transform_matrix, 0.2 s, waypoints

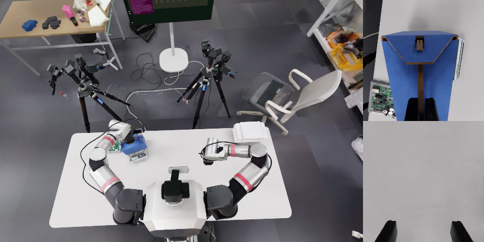R 271 -212 231, 0 0 -100, -100 4 0, 60. L 449 340 216, 1 -1 -100, -95 -30 0, 5. Camera 8 -41 1442, 42 -1 -91, -4 -100 -1
right matrix: -0.042 -0.999 0.001 0.271 -0.999 0.042 0.001 -0.212 -0.001 -0.001 -1.000 0.231; gripper: 0.060
left matrix: 0.300 -0.954 0.006 0.449 -0.954 -0.300 -0.005 0.340 0.007 -0.004 -1.000 0.216; gripper: 0.005

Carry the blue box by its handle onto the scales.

right matrix: -0.043 -0.999 0.001 0.271 -0.999 0.043 0.000 -0.212 0.000 -0.001 -1.000 0.231
left matrix: 0.299 -0.954 -0.001 0.447 -0.954 -0.299 0.002 0.342 -0.003 0.000 -1.000 0.214; gripper: 0.000
